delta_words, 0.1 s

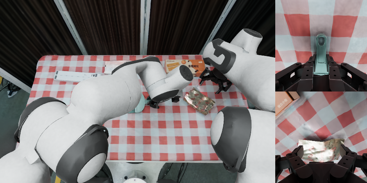R 360 809 358, -16 96 -24, 83 0 -56, 78. L 58 868 309, -37 93 0, 2 0 -100, 20. Camera 897, -1 92 39, 100 1 0

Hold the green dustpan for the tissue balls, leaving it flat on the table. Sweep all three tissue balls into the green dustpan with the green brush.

R right 0 tipaway 0 open 1 L close 20
